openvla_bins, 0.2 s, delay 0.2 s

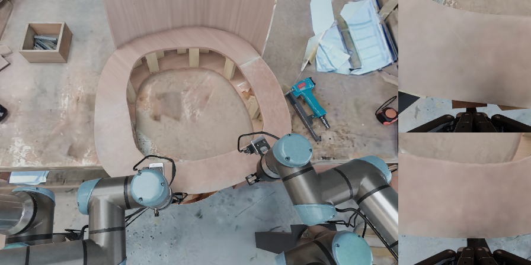R 198 146 850, -2 36 93, 89 -41 17, 0. L -112 223 841, -2 35 94, 100 -7 5, 0. Camera 999, 2 -35 -94

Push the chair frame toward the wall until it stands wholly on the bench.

128 129 128 128 128 128 0 129 131 127 128 128 128 1
